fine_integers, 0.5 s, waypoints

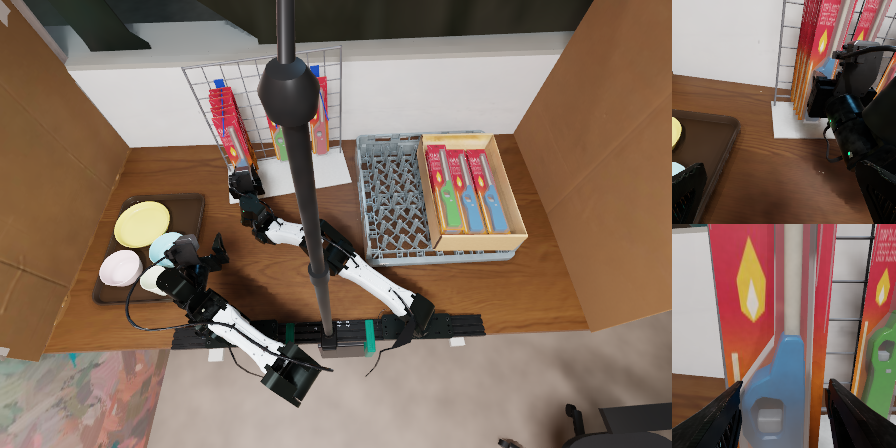R 494 259 168, 97 16 19, 16 -99 1, 49. L 223 337 200, 99 6 -13, 7 -99 12, 91. Camera -186 -19 976, 49 -1 -87, -4 -100 -1
49414,25887,16847,-19231,-1643,-23239,4924,22258,33712,19995,23236,2090,20397,9100

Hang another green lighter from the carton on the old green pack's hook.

42826,22538,19715,-19611,-858,-22244,5026,22260,33684,19970,23240,2065,20377,9100
